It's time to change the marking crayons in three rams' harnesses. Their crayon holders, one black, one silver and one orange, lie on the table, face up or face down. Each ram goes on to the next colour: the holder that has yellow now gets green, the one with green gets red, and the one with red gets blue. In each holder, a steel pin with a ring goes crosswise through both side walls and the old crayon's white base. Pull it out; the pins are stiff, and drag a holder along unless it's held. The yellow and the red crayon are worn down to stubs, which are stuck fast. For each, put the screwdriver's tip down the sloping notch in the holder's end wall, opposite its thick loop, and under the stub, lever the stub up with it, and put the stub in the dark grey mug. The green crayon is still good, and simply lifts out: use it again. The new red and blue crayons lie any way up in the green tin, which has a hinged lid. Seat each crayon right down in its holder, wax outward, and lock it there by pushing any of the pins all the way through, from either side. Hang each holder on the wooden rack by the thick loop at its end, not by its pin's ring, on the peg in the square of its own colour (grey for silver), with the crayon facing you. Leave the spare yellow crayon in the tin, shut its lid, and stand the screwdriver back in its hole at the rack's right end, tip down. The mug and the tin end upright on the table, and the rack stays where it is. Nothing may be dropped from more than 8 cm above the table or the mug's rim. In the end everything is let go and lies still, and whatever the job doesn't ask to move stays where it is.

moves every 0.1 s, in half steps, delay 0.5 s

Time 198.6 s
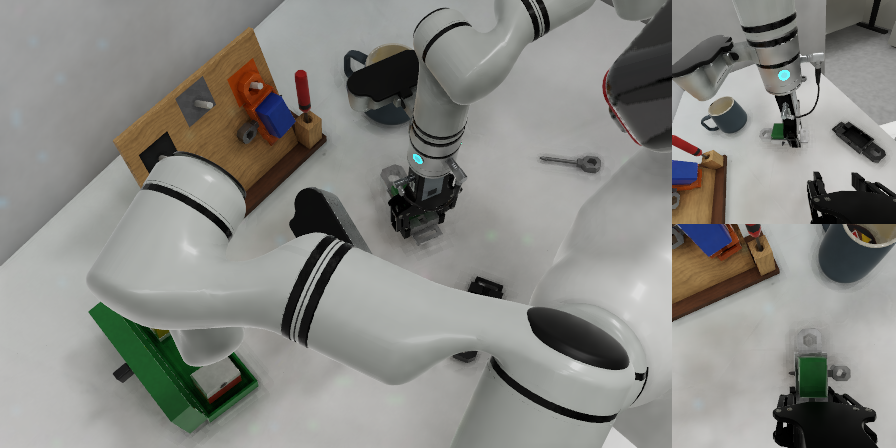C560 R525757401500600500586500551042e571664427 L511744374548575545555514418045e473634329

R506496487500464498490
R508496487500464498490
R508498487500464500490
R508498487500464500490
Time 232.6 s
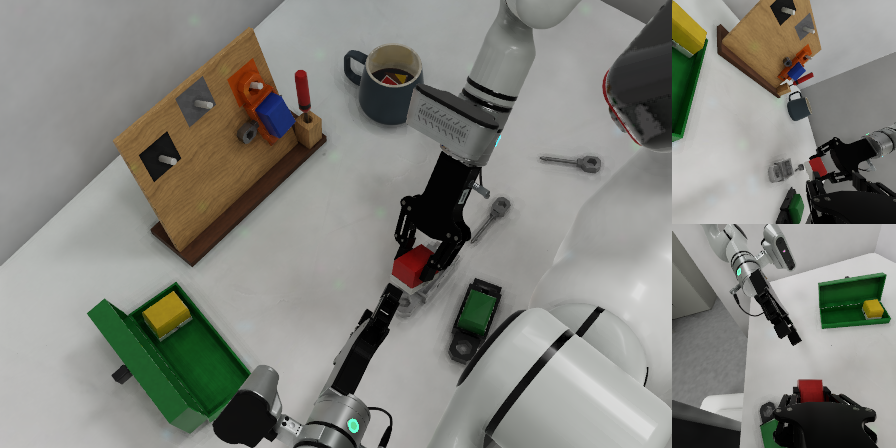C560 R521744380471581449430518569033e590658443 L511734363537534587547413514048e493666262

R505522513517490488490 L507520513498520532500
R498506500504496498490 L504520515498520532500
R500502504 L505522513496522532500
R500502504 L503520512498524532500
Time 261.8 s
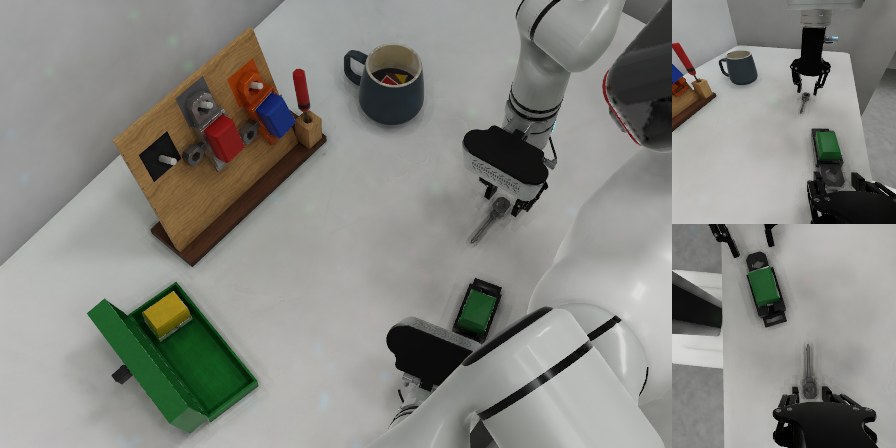C560 R553763414500600500421499562035e590657444 L536763362527571565592500462045e484671280

R500500500500498500474 L500498502500500500475
R500500500500500500484 L500498502500500500485
R500500500500500500490 L502498500500500500490
R500500500500500500490 L502500500500500500489
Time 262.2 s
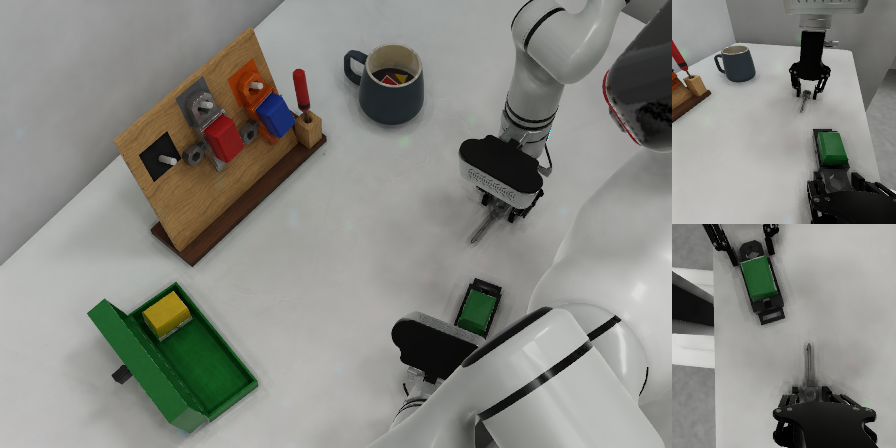C560 R553767414500600500421500562035e590659443 L538765364527571565592500462045e486674282

R500500500500500500490 L500500500500500500489
hold
hold
R498472500 L498476502
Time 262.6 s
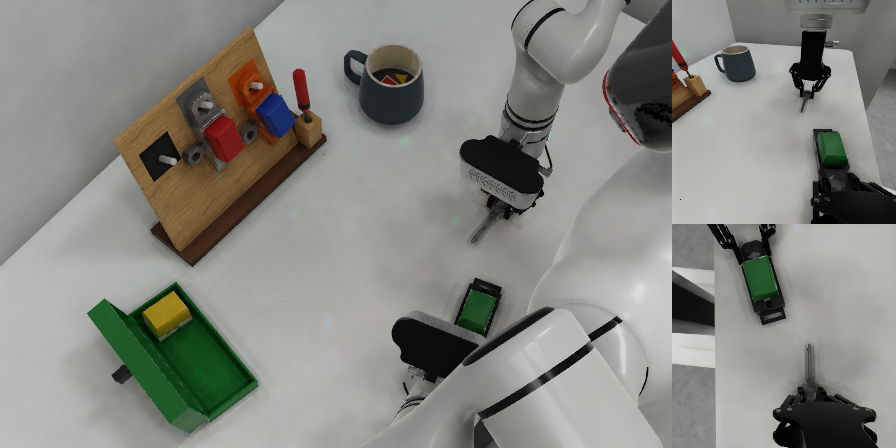C560 R553767414500600500421500561020e590659443 L538765364527571565592500462032e485674283

R498446500 L498454502
R495432491500516500490 L491460507
R496432483500530498490 L487478509500502502490
R495460487500516500490 L491490505
R497472490500516500490 L479492524500510500490
R500468484502526500490 L465490544498516500490
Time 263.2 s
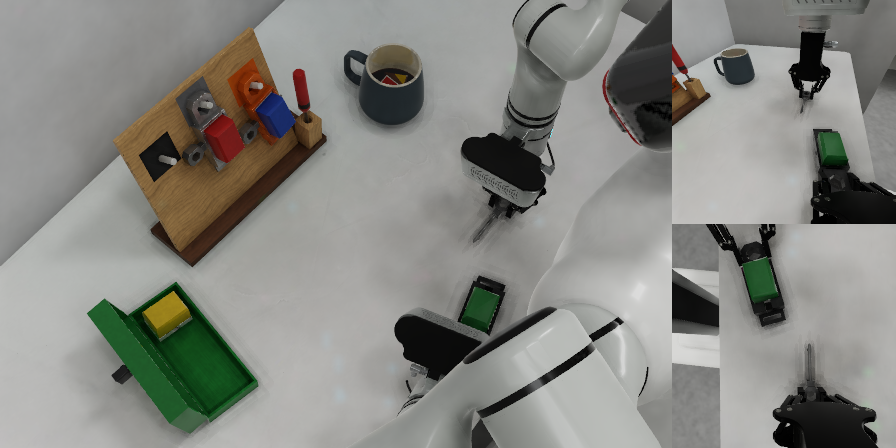C560 R552761413500600500421500561020e590657444 L539760365528570565592500462032e483672285

R494468481500522500490 L456490549500516504490
R494474481500520500490 L463492544500516502490
R494476481500522500490 L460492548500518500490
R494476479500522500490 L456492549500518502490
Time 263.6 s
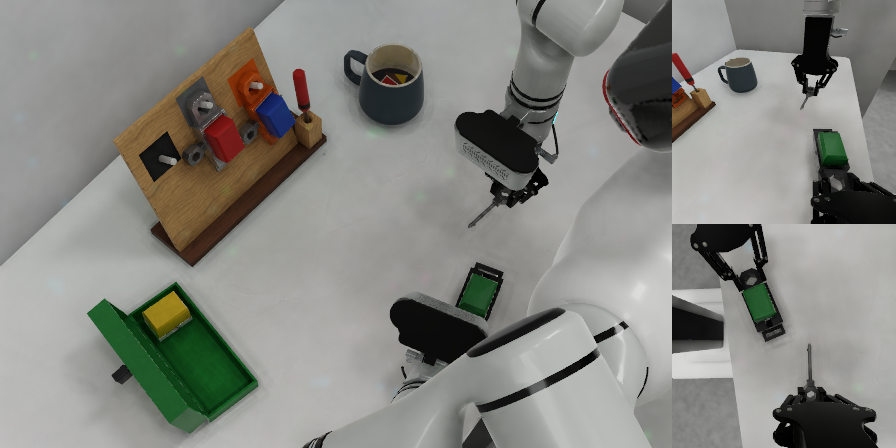C560 R552752410501600500433501574020e588653446 L537757367530571564591499459032e478667289

R497484488500514500490 L479498524498512500490
R498482482500516500490 L481496528498512498490
R497478475500530500490 L469492543500516498490
R495482477498520502490 L473490539500510498490
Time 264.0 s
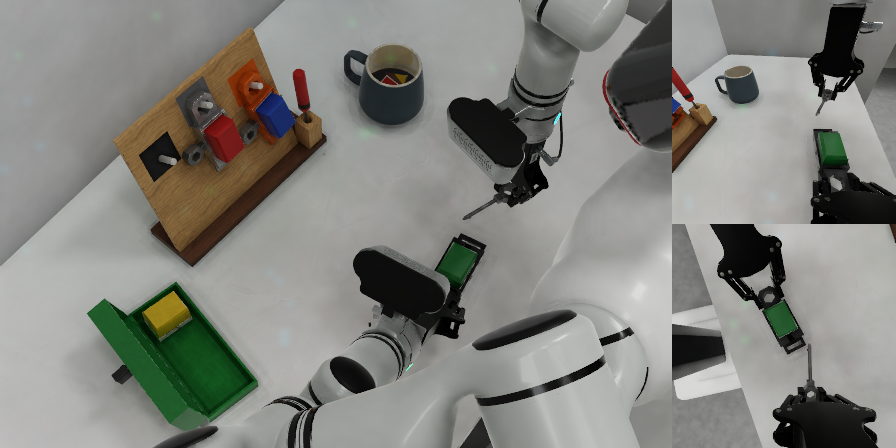C560 R551746406500600500447500585020e587653445 L527754379536571561586501448032e475664294

R496486479500522500490 L501498510498506498490
R495484473500534500490 L506500501
R492486467500534500490
R493492469500534500490
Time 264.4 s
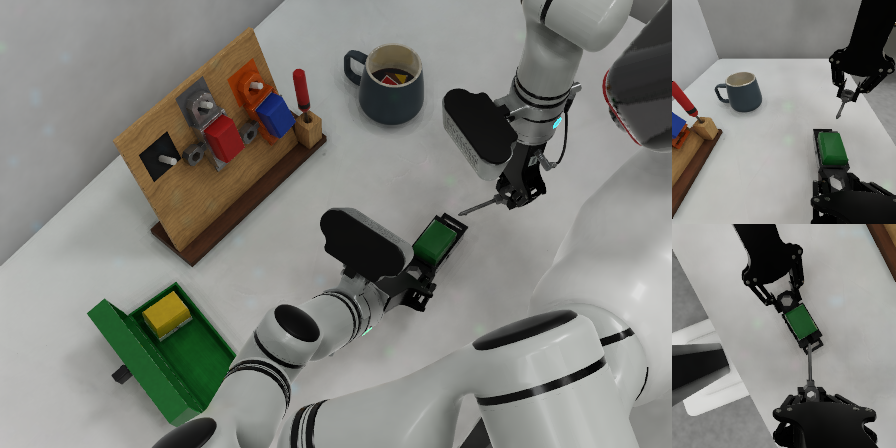C560 R550742402500600500464500593020e584654444 L519753387542571557580502440032e476666296

R491498469500536500490e487532472
R492502467500536500490e489534469
R494510465500536500490
R494514467500536500490
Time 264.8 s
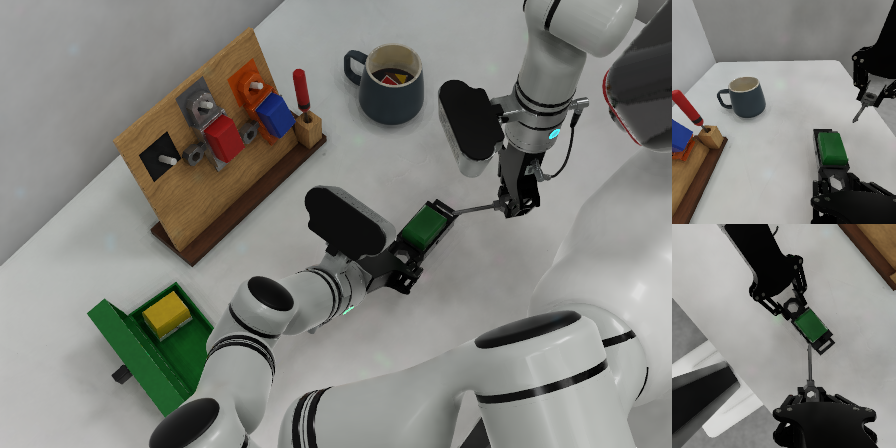C560 R550739397501600500485500599020e581656440 L519753388544571555578500438032e476667300

R495520469500536500490
R497524470500536500490
R498530468500536500490
R495532469500534500490
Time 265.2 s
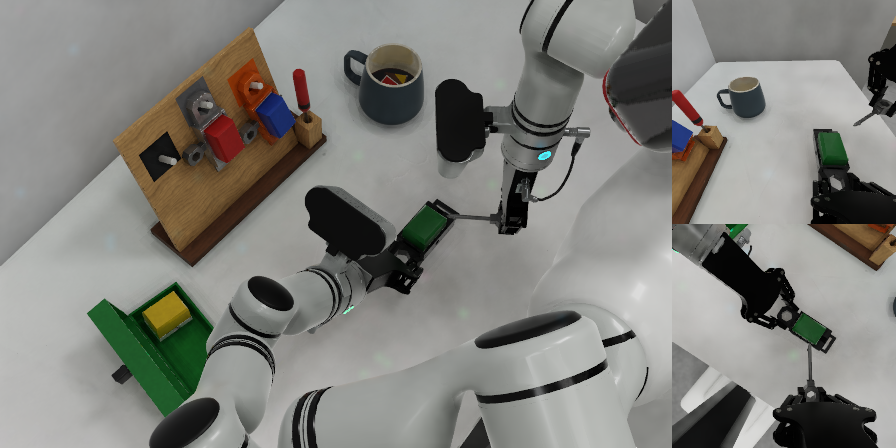C560 R548740391500600500514500599020e578662435 L519753388544571555578500438032e476667300

R498520480498520500490
R498518484498514500490
R497524488500518500490
R500524486500516500490e493502491
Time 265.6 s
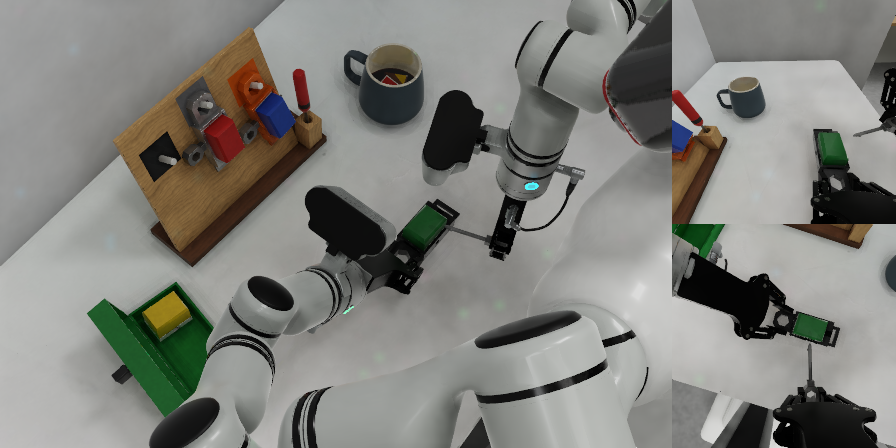C560 R547745385500600500541500591020e577667429 L519753388544571555578500438032e476667300

R499518488500512500490e490496497
R497512492500508500490
R496510496500508500490
R496510496500506500490
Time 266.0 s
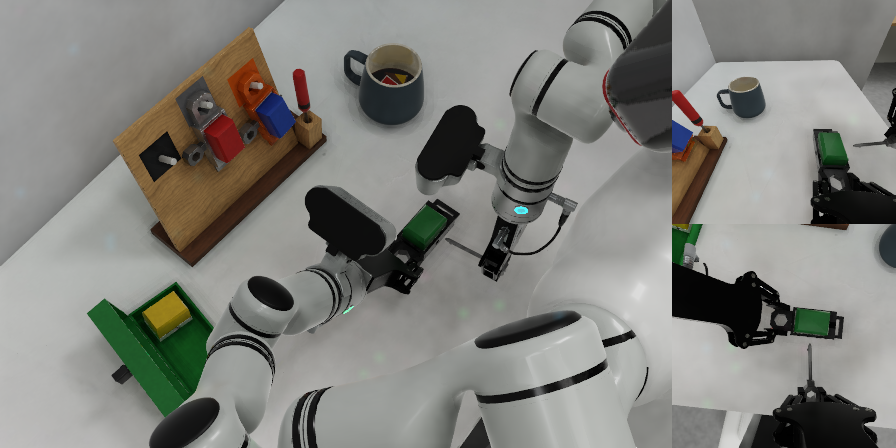C560 R546750381500600500554500584020e577671425 L519753388544571555578500438032e476667300

R494506501
R491502505e487484509
R489500507e485480512
R495500507
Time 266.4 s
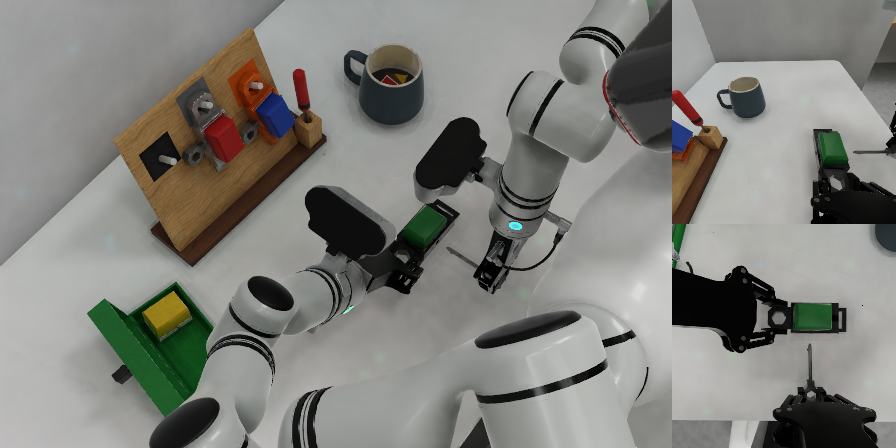C560 R546753379500600500560500580020e576671423 L519753388544571555578500438032e476667300

hold
hold
hold
hold
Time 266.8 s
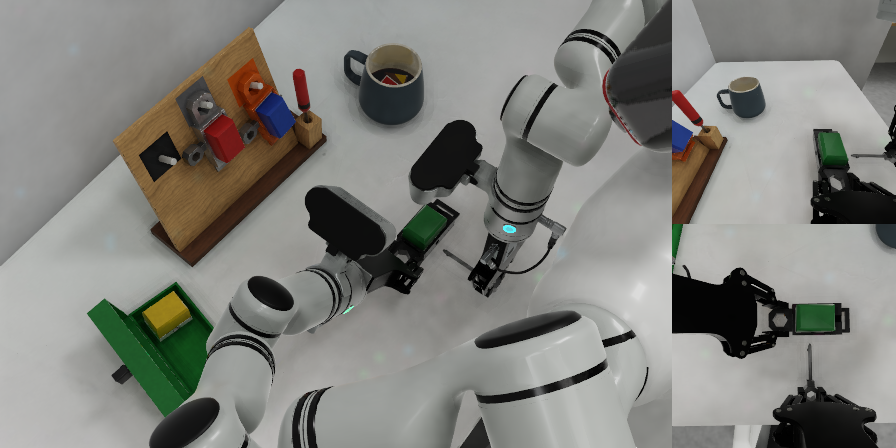C560 R544753380500600500561500579020e575670423 L519753388544571555578500438032e476667300

R497500506
R497500510
R493500511
R489500509
R487500509
R487498509e489482509
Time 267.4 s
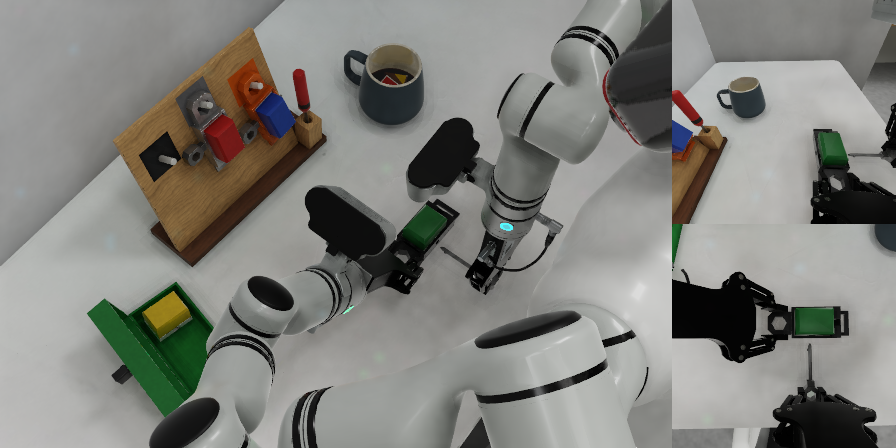C560 R544753380500600500561500579020e574669424 L519753388544571555578500438032e476667300

R493498507e491484509
R495500506
hold
hold
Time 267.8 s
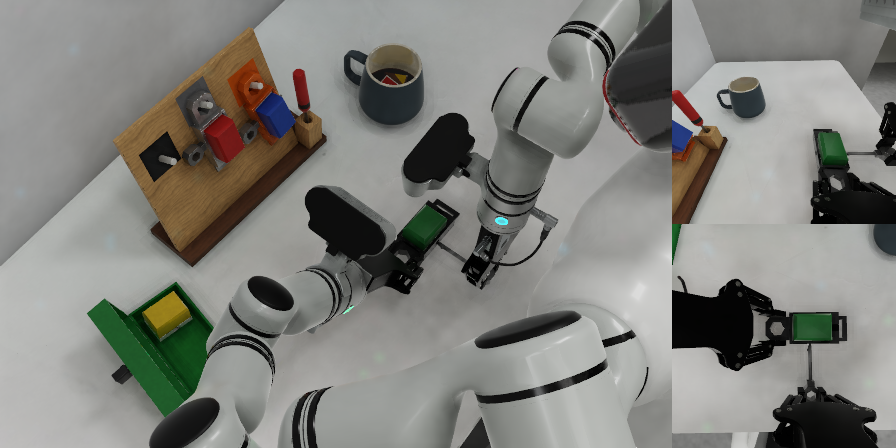C560 R543754382500600500561500579020e574668425 L519753388544571555578500438032e476667300

hold
hold
R494500503
R487500509498502500490
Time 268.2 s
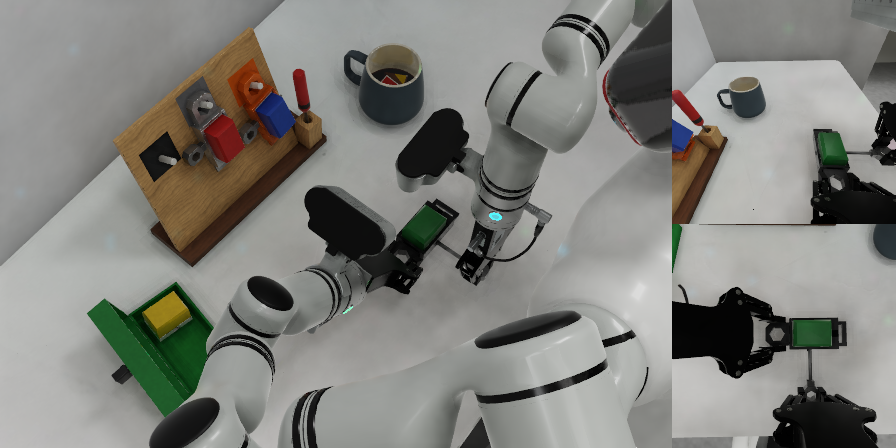C560 R541753383500600500562500579020e573666426 L519753388544571555578500438032e476667300

R478500516
R473500521 L504498498
R473500521
R473500521
R482498514
R487498511
R487500511
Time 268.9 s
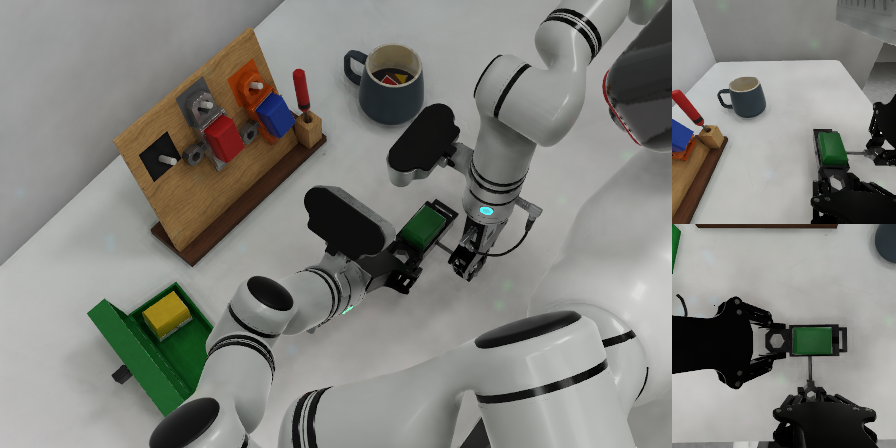C560 R538754386500600499562500579020e572666427 L519753388544571555578500438032e476667300

R487500509
R489498507e493486505
R487498511e493486507
R485500512
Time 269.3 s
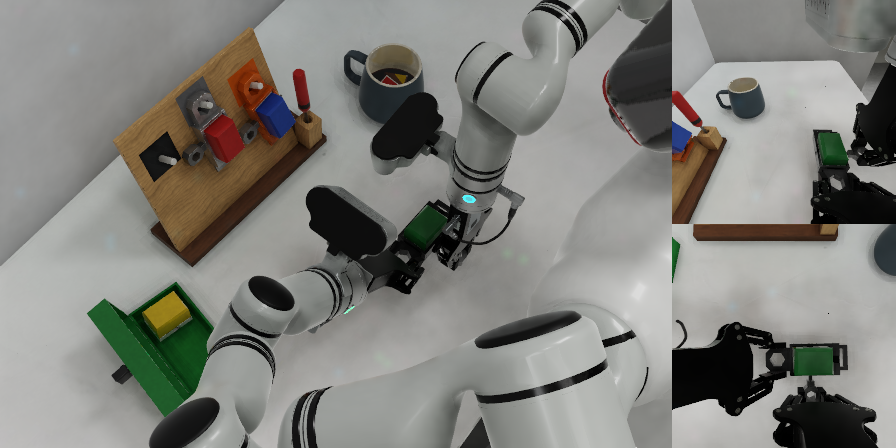C560 R535754388501600499562500579020e571664427 L519753388544571555578500438032e476667300

R496500504
R502500500
R502500498
hold
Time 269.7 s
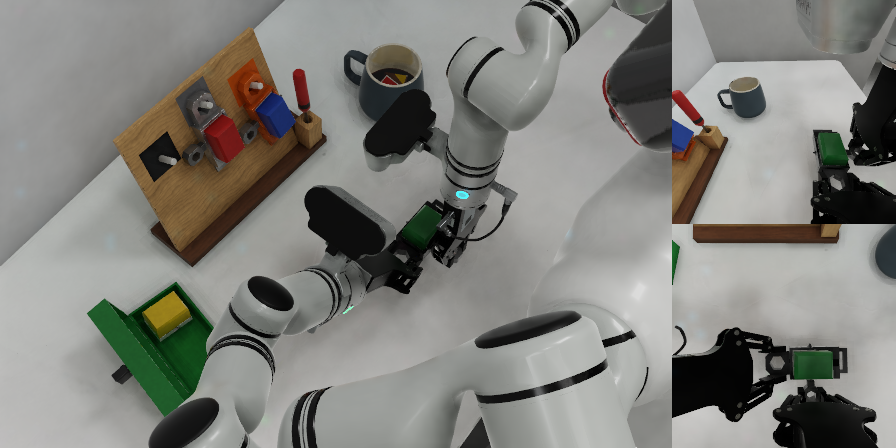C560 R533754390501600499562500578020e570663427 L519753388543571555578500438032e476667300

hold
hold
hold
R500500500500500502517
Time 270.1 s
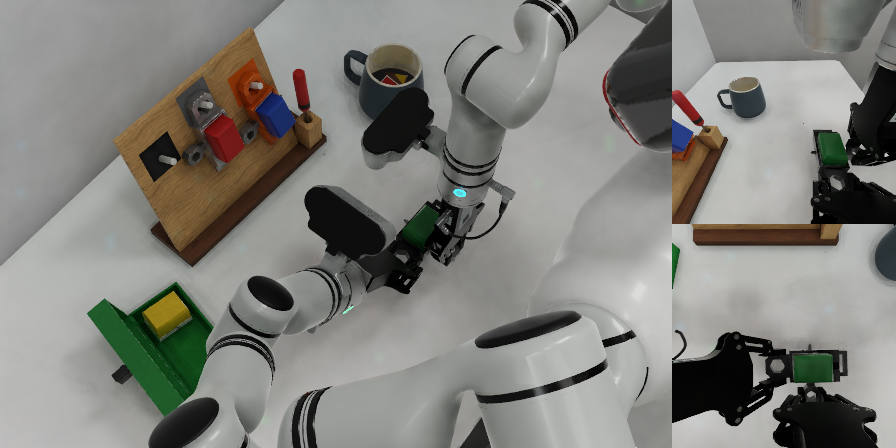C560 R533754390501600499562501578020e570662428 L519753388544571555578500438032e476667300

R500500500500500502517
R500500500500500500512
L496502500
hold
hold
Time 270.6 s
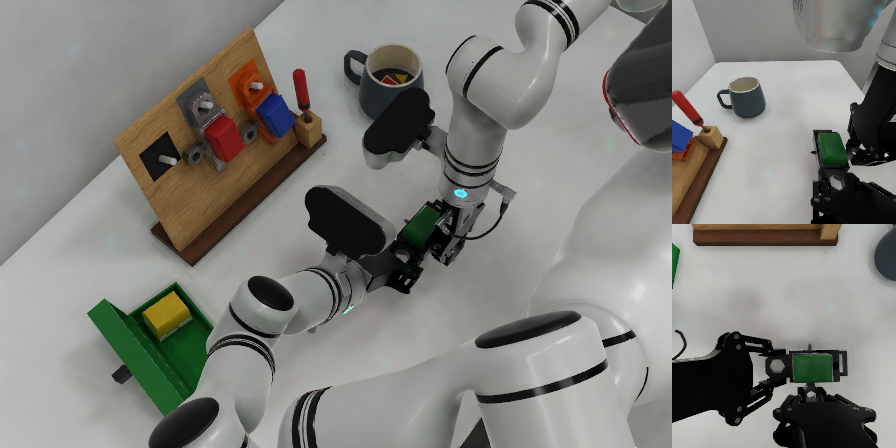C560 R533754390500600499562501578023e570663428 L519753388544571555578500438032e476667300

hold
R502476500
R502452502
R497460508502498502500
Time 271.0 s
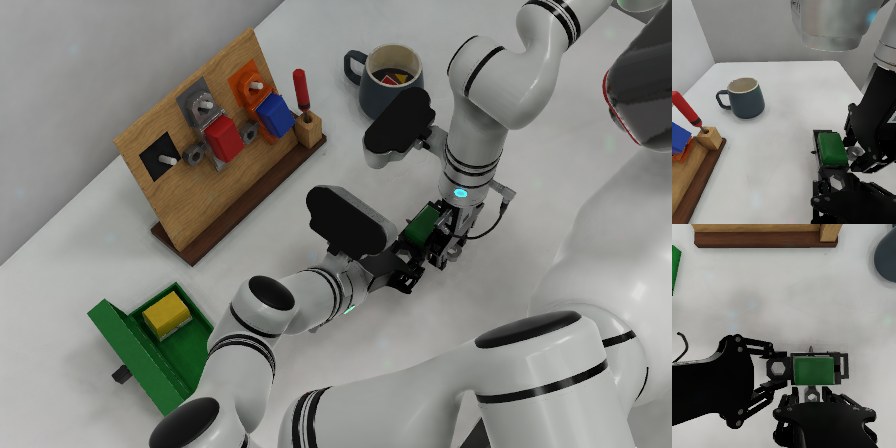C560 R533754390500600499562501578035e570662428 L519753388544571555578500438032e476667300

R500478514502498504500
R510490539507496513500 L483494504503506512490
R515496564512492519500 L469488507505514525490
R512500552508494515500 L471486509506512521490
R510498551508496515500 L473488509504510519490
R515498562510492521500 L471490505504512521490
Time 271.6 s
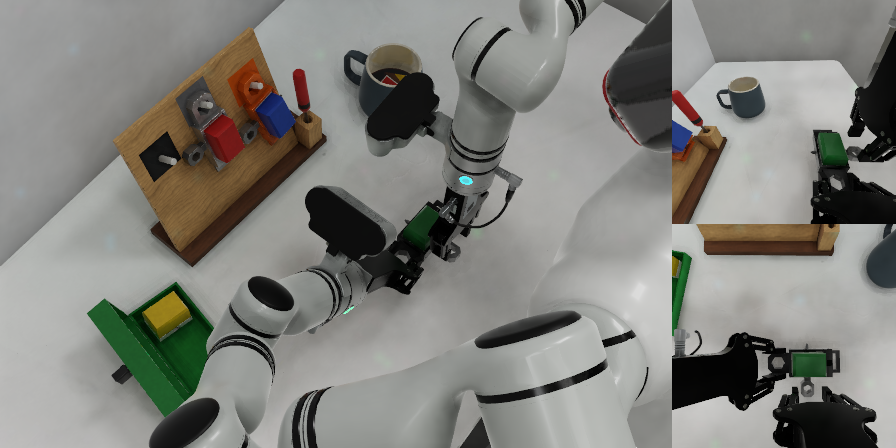C560 R533747390499600499561502579035e572660431 L519753388544571555578500438032e476666300

R519500567512492519500 L471486511504512521490
R518500569512492519500 L469488509503512523490
R516498570514492522500 L469486509503516525490
R520500569514494520500 L469486511503514523490
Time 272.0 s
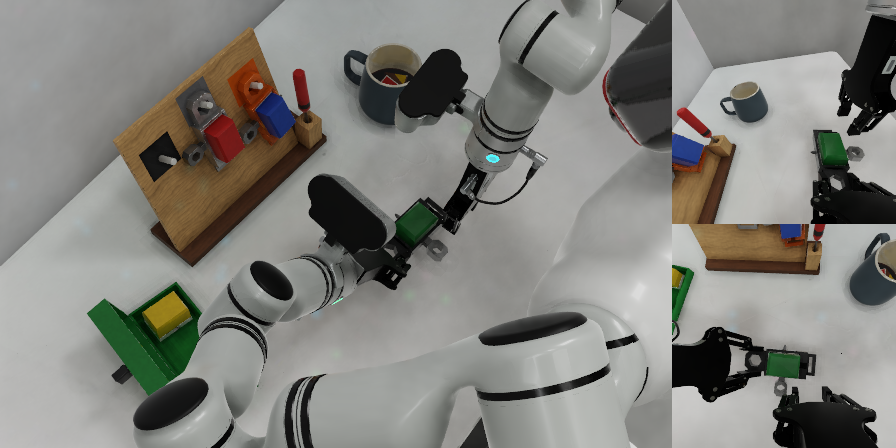C560 R536746401486599505557504582035e581659439 L514751389538575554572512432032e473661303

R519498567514492520500 L464482512503516525490
R520498571514492520500 L460482512503520528490
R515498548509496513500 L471484511504514521490
R508500519504498504500 L473484511502514520490
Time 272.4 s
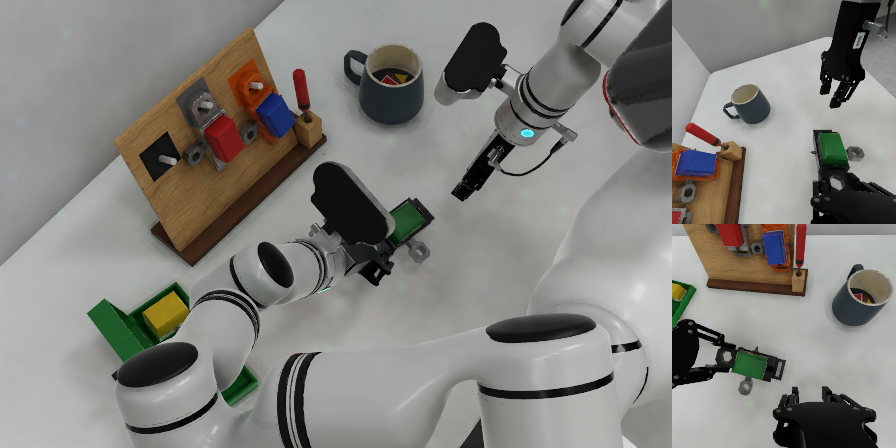C560 R540746414471595512550504586035e596657445 L509749390531580552563524426032e470653307

L463484508499520526490
L456476519503524530490e501458528
L454480513501522530490
L456482511496524532490
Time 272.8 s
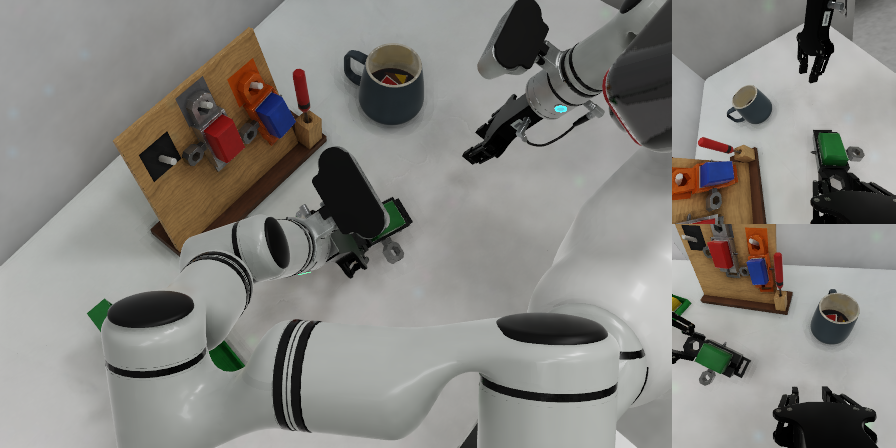C560 R544746426459589518546503589035e610655448 L502746392524583551549535420032e469645313

L458478513497524530490
L456476515497524530490
L452480511497524530490
L454480513495526530490
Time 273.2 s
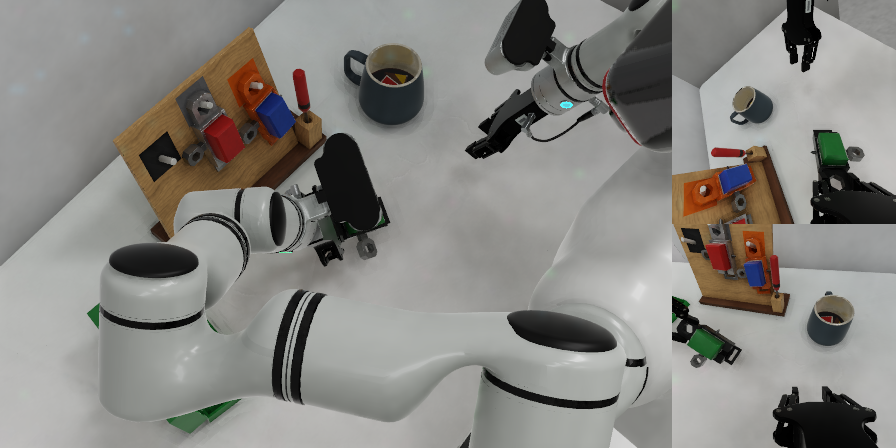C560 R543746426458589518545503589035e613654449 L494743393514587547530542414032e469637318

L454480513493524529490
L458480513493524527490
L458480513493526527490
L456482511491524527490
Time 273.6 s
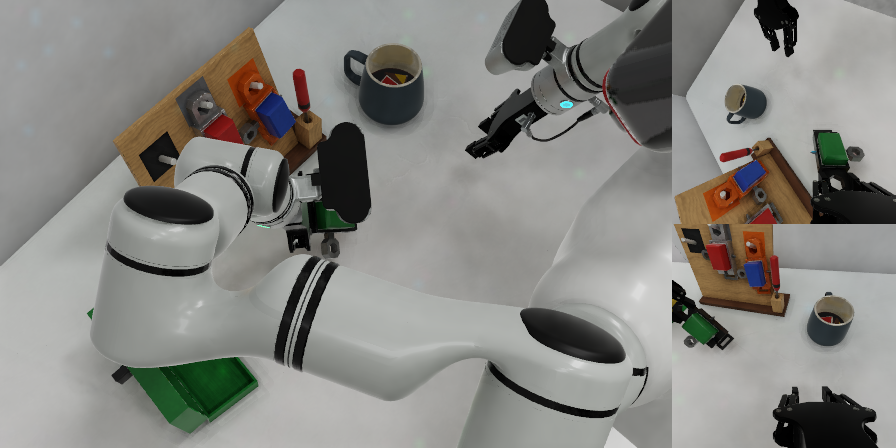C560 R543746427458589518545503589035e613654449 L486739395503590543505542410032e471630324

L458480511489524527490
L460480512489524525490
L460480514489524525490
L458482511487524525490
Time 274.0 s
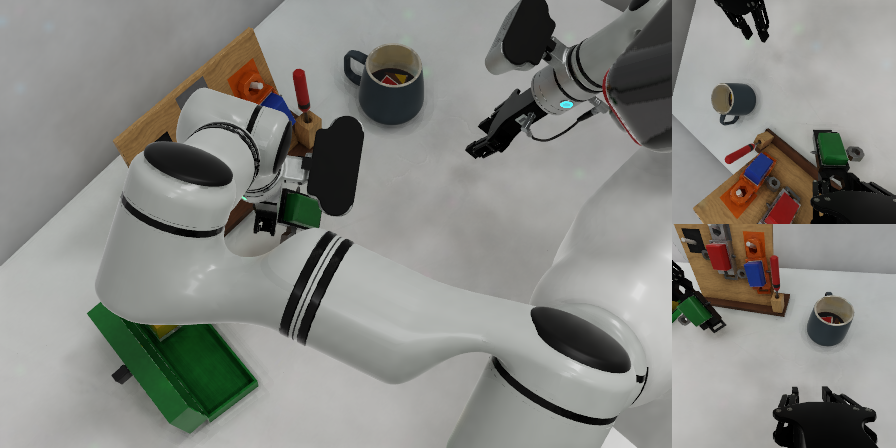C560 R543746427458589518545503589035e613654449 L477736397492592538480536409032e473626329

L458482511485524524490
L477490507492512513490
L481490508493512511490
L473488507490516515490
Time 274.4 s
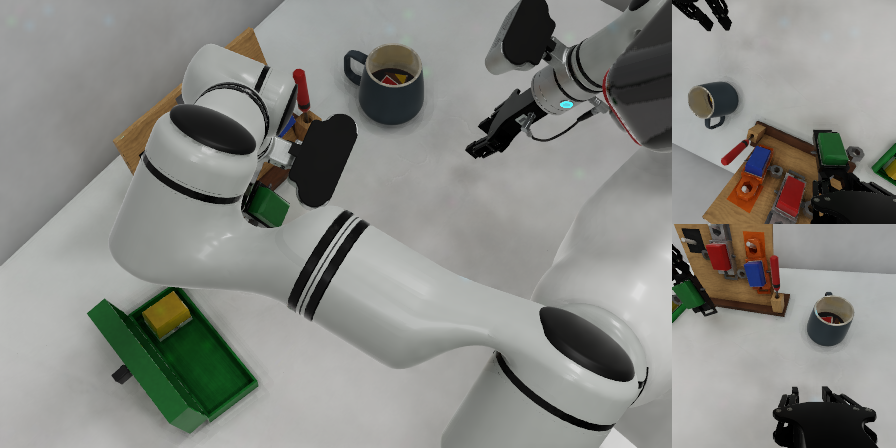C560 R543746427458589518545503589035e613654449 L468732399481593532458522412032e476623334

L475486509490514515490
L487494505495508507490
L490494503495506506490
L486494502495508507490
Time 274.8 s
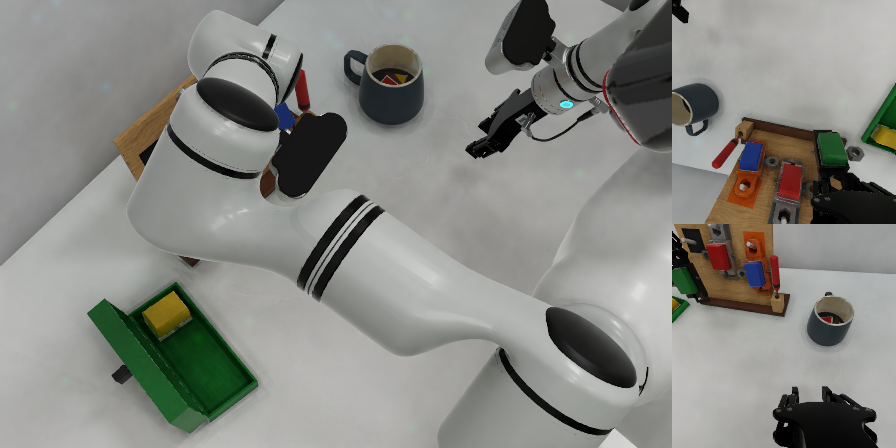C560 R543746427458589518545503589035e613654449 L462730400474592528445509417032e479623338

L485492506495508507490
L485494504495508507490
L487494505495506507490
L487494505495506507490
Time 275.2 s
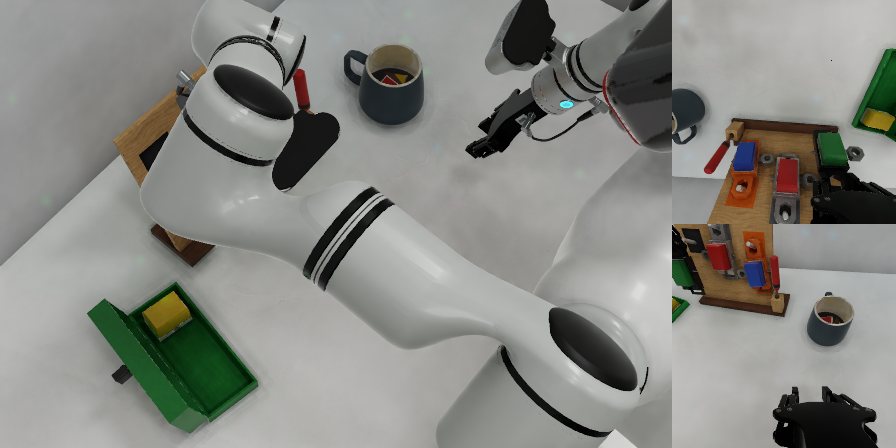C560 R543746427458589518545503589035e613654449 L458728401469592525438501421032e481623341

L487492505495506507490
L492496501498504504490
L496498502
L496498500
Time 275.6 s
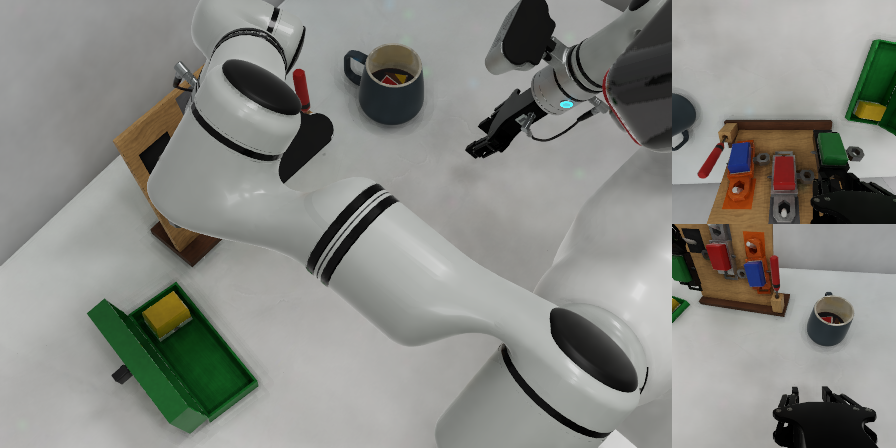C560 R543746427458589518545503589035e613654449 L456727402466591524434495425032e482623342

L496498502
hold
hold
hold
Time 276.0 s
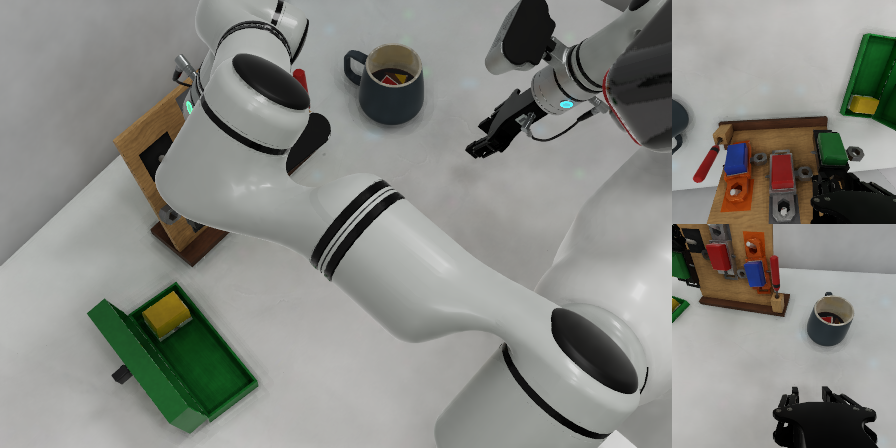C560 R543746427458589518545503589035e613654449 L454726402465591523433492427032e483624343

hold
L491508507
L482516516498500500490
L482522514
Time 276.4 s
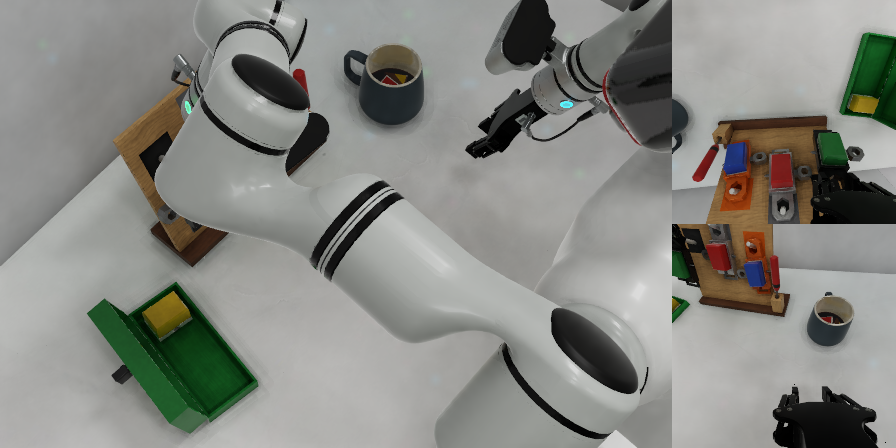C560 R543746427458589518545503589035e613654449 L454726403465591523433492426032e483624343

L483524510
L483520508
L487518509
L495516507
L499514506
L504508504500500498514
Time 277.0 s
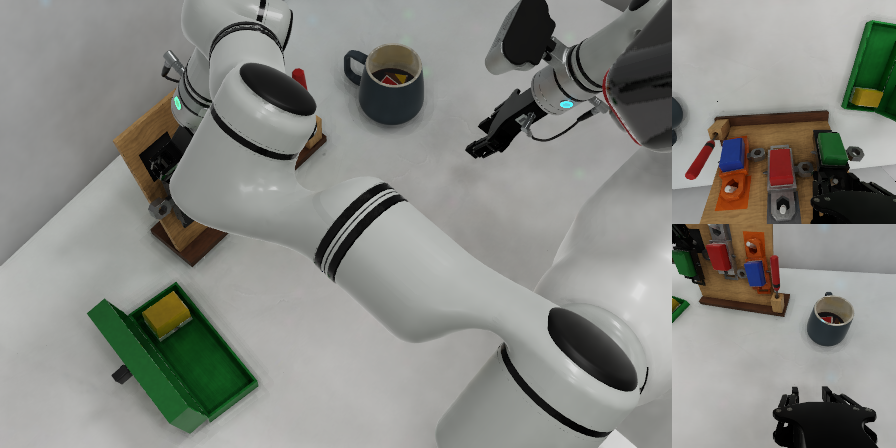C560 R543746427458589518545503589035e613654449 L450729406465591522432492427032e485630346

L502504500500500498514
L500502498500500500511
hold
hold
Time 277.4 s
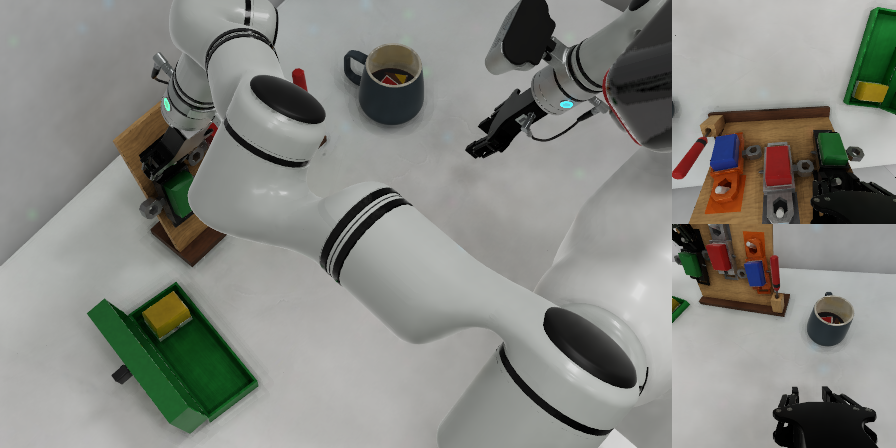C560 R543746427458589518545503589035e613654449 L447732408464591522433492427032e486634347

hold
hold
L500500500
L502498500
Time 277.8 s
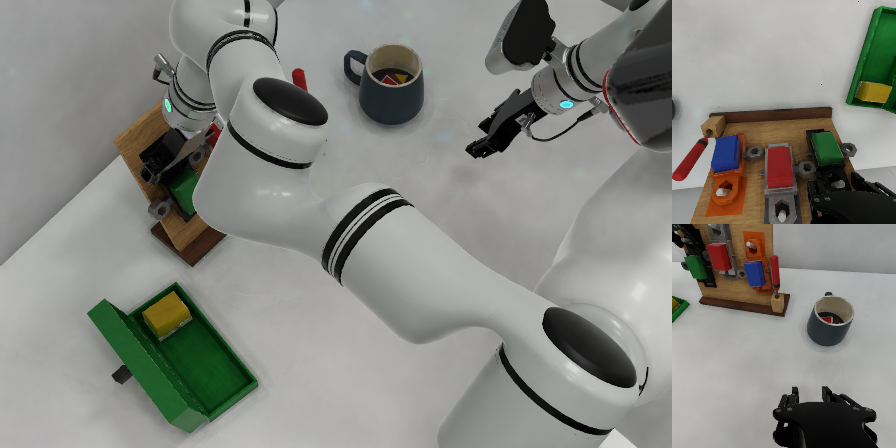C560 R543746427458589518545503589035e613654449 L448733408465591522432492427045e486635347

L511472493
L521446488
L510446485500500500513
L502462482500500500513
L497488459498500498508
L489502440498504498500
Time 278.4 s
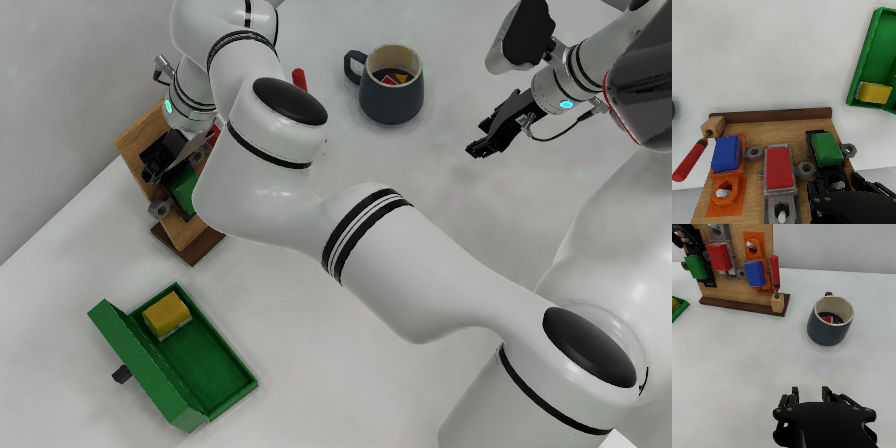C560 R543746427458589518545503589035e613654449 L450732407466591522433492426045e486633346

L485504452
L485504454500500498500
L488510442500502496500
L481514423498502496500
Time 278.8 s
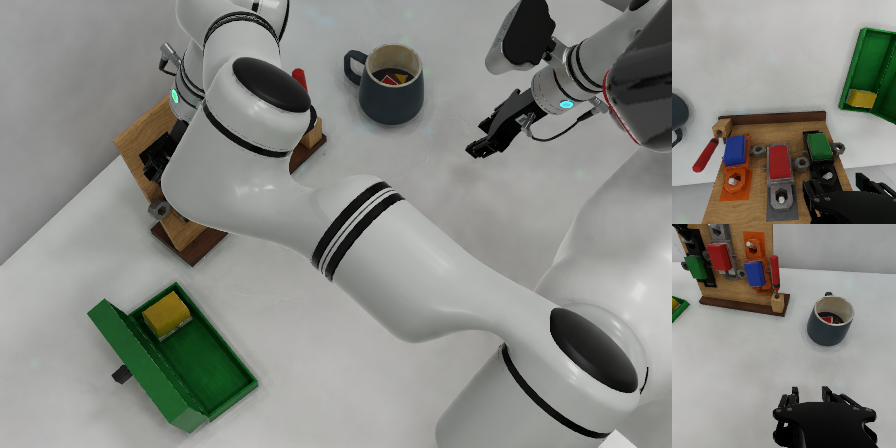C560 R543746427458589518545503589035e613654449 L452724402467592522432493427057e482624342

L485506452
L483508454498500498500
L484512444498502496500
L480516427498502496500
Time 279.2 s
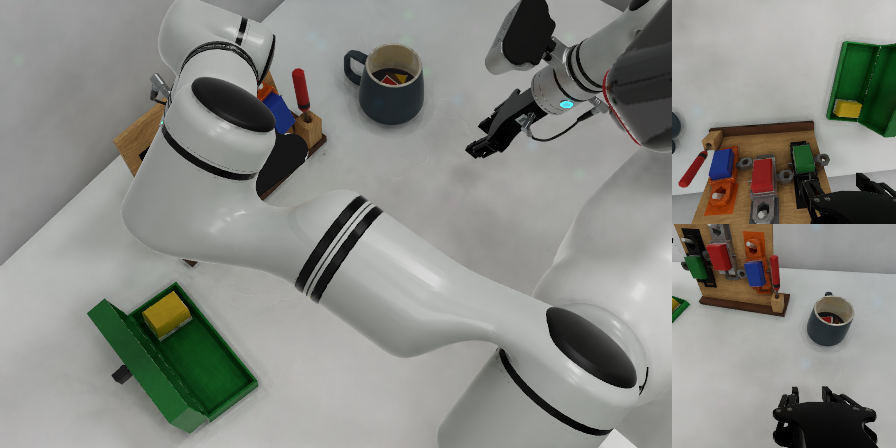C560 R543746427458589518545503589035e613654449 L450726393469592522430493429057e478621335

L485510452
L483510454498502498500
L482514446498504496500
L476518429499500494500
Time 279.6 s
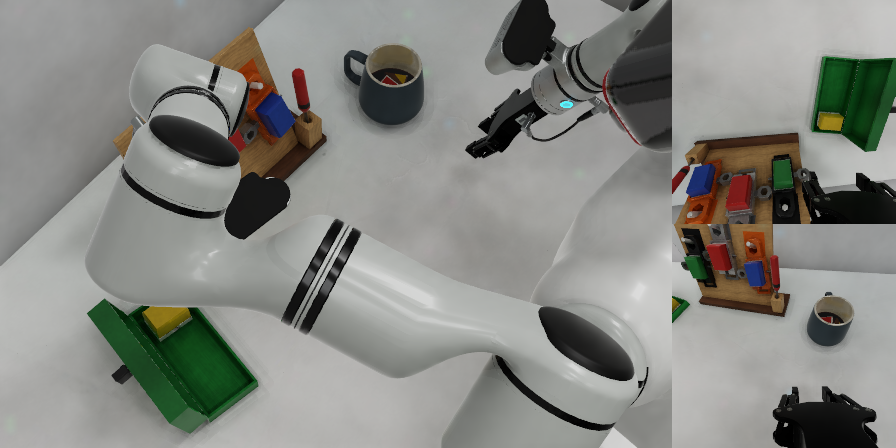C560 R543746427458589518545503589035e613654449 L447729380472593522429495430057e473619325

L483512454
L481512456498498498500
L478516449498502496500
L469522432499502494500e490520445
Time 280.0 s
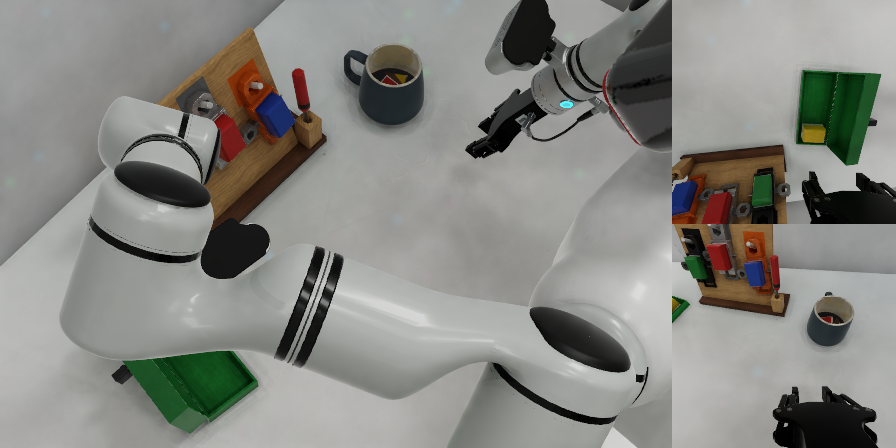C560 R543746427458589518545503589035e613654449 L443731369474594521427495432057e470619317

L479514455
L475518455
L469518458500502496500
L465520450
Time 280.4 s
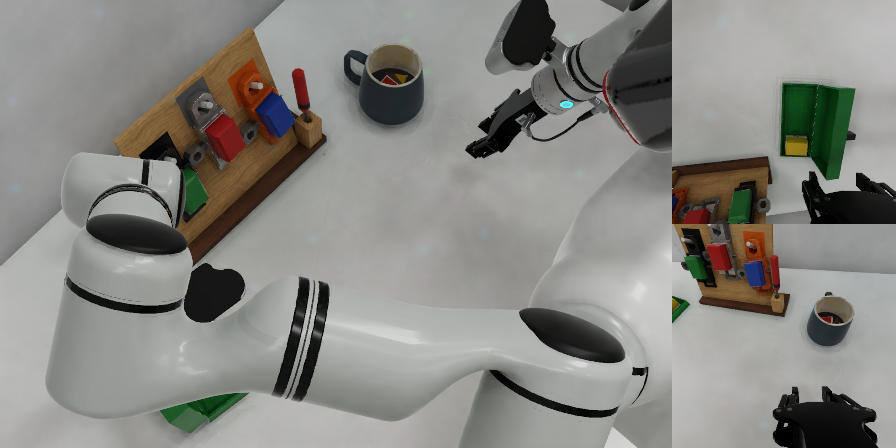C560 R543746427458589518545503589035e613654449 L439734358477595521425496434057e468620309

L475518457498498496500
L491512477
L492512485
L487512488500500496500
